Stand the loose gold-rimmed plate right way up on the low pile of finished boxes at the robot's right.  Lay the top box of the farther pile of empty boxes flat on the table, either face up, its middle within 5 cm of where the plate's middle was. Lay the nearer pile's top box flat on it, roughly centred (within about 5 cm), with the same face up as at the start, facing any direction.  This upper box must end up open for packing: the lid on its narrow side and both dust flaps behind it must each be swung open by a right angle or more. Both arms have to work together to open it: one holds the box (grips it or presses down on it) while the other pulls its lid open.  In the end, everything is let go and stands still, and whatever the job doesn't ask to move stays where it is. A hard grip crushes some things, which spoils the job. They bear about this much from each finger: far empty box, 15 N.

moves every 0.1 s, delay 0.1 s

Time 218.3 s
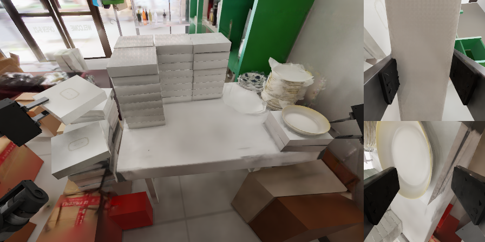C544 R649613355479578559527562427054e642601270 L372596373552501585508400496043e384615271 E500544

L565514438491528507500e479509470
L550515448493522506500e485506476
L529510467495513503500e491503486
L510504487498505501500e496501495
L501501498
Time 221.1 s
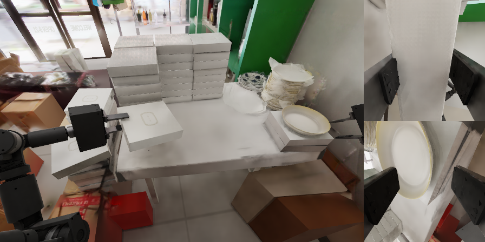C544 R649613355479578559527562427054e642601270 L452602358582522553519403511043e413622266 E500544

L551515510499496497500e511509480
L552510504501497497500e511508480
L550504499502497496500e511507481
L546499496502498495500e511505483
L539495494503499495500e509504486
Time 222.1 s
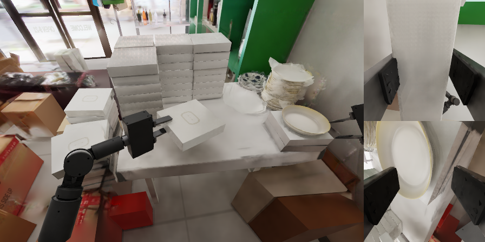C544 R649613355479578559527562427054e642601270 L489606359579512560508401510043e421628253 E500544

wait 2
L502501502e499499501
L508505507499499500500e497499504
L515511513498498500500e493499509
L521516517498498500500e490498513
L525520518499498501500e488497516
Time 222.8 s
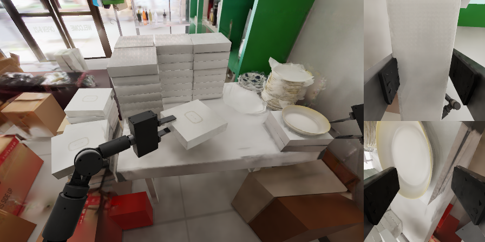C544 R649613355479578559527562427054e642601270 L493609362578513561507401512043e420627255 E500544

L526523517500498501500e486496517
L524526515501498502500e485495517
L521527511e486494517
L517525507502500502500e487494516
L513522505503500502500e489494513
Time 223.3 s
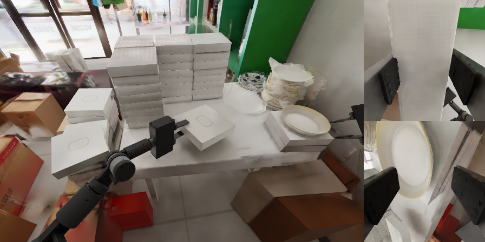C544 R649613355479578559527562427054e642601270 L506623370576515563509401513043e413625263 E500544

L509517503503501502500e492495510
L505510501e495497506
L502503500e498499502
hold
hold
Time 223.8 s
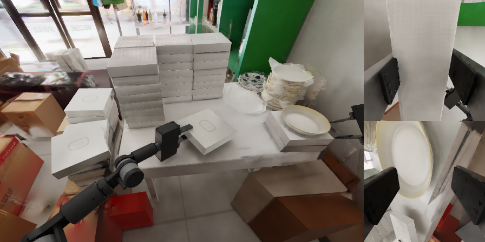C544 R649613355479578559527562427054e642601270 L509630371576515563511401510043e410624267 E500544

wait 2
L499502500
L499504500
L500509501500500502500
L500513501500500503500
L500509500
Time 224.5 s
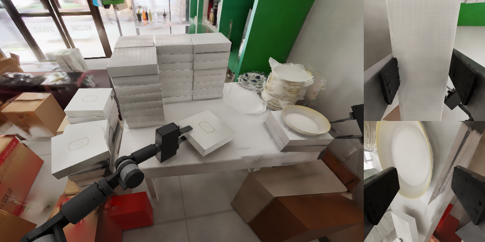C544 R649613355479578559527562427054e642601270 L509633371576516563513401510043e409624268 E500544

L500508500500500502500
L500512500499500503500
L500508500
L500503500e495498504
L499504500e495498504
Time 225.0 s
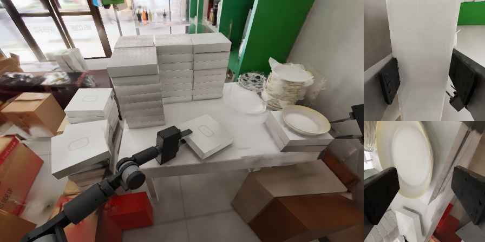C544 R649613355479578559527562427054e642601270 L509638371575519563516402512043e410624268 E500544

L499504501500501503514
L500503500498500503514
L500504500495500505513
L500506500492500507508
L499506500492499507508
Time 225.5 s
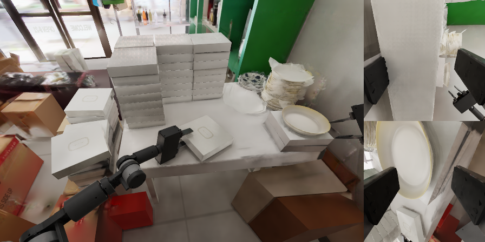C544 R649613355479578559527562427054e642601270 L509640371574527561522404516063e409623269 E500544

L499506499493499506505
L495503495496500504500
L490500492e485501500
L490500493e484501500
L491500493
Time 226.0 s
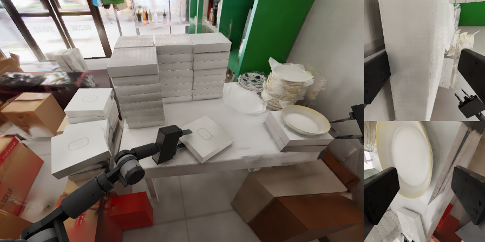C544 R649613355479578559527562427054e642601270 L506642369571537559528407524069e409622270 E500544

L490499491
L489499491
L489499492
L494499495
L496495496501500498500
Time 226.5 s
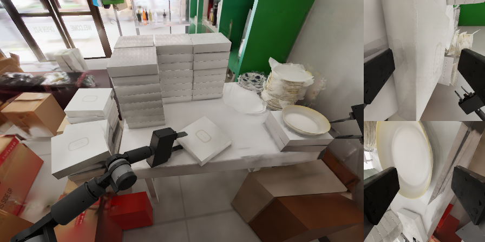C544 R649613355479578559527562427054e642601270 L501641365571537559528407524069e403624267 E500544

L495489496503500497500
L494488495503500497500
L494488495503500497500
L494488495503500497500
L496488496503500497500
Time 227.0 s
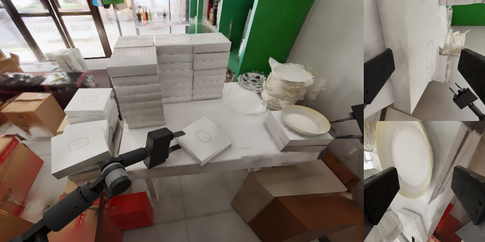C544 R649613355479578559527562427054e642601270 L499636362573531561523405520069e400626264 E500544

L497486497503500496500
L497487498502500496500
L498493499
L499498500
hold
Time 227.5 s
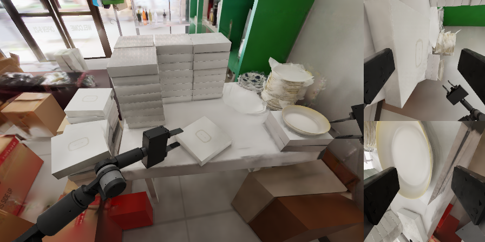C544 R649613355479578559527562427054e642601270 L498631361575525562518403516069e398627262 E500544

hold
L498500500e502500498
L493501502498499501500e504502496
L487503504496498501500e508503493
L482504504494498500500e511504489
L479506499493499499500e514505486
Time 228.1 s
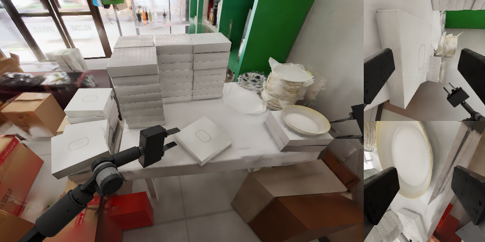C544 R649613355479578559527562427054e642601270 L493632363573528562519404520069e400628260 E500544

L479505492493501498500e516505483
L481503484493504497500e519505481
L483499477495507495500e521504480
L486494471498508494500e522503479
L488488467501509493500e522501479
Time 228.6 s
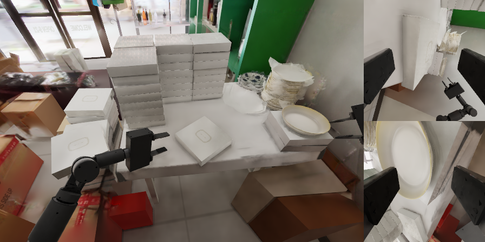C544 R649613355479578559527562427054e642601270 L483633355579530554517405528069e409630251 E500544

L489484465504510492500e521500480
L490480465506509492500e520499482
L490479467508507492500e518498483
L491482472509506494500e516497486
L494486479507504495500e512497491
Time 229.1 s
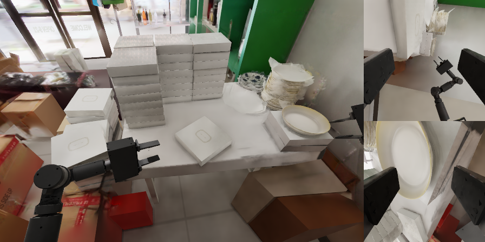C544 R649613355479578559527562427054e642601270 L477624338589514543508401515069e419630241 E500544

L497491488504502497500e507498494
L498496495e502499498
hold
hold
hold
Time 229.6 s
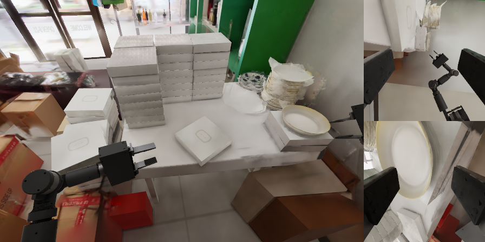C544 R649613355479578559527562427054e642601270 L476620334591508541505401510069e422630238 E500544

hold
L497503499e498500498
L487513495499499500500e493501492
L473525490497497499500e487503483
L459533486496495499500e482503476
L447537481496493499500e478502470
L436537476496491500500e474500465
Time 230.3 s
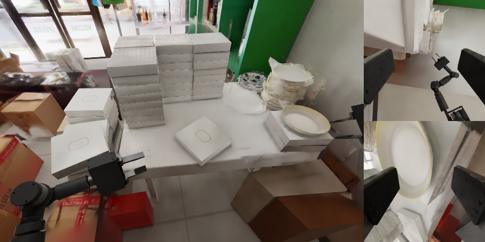C544 R649613355479578559527562427054e642601270 L462631329588508546502401513069e416631230 E500544

L427533473497489501500e472498462
L421526471500488502500e472494461
L418516469502487503500e472491462
L419506469504487505500e474488463
L424497471506487506500e476487467
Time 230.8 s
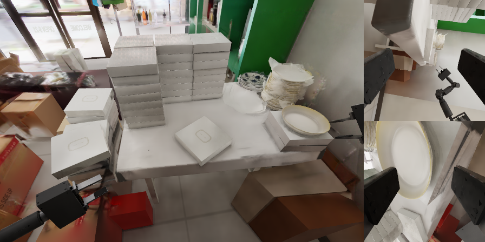C544 R649613355479578559527562427054e642601270 L422645315576511564503401514069e402629212 E500544

L433490474506489507500e479486472
L445486478506491507500e483488478
L459486484505494505500e487490484
L477491490503496503500e492494491
L492496496e498497496
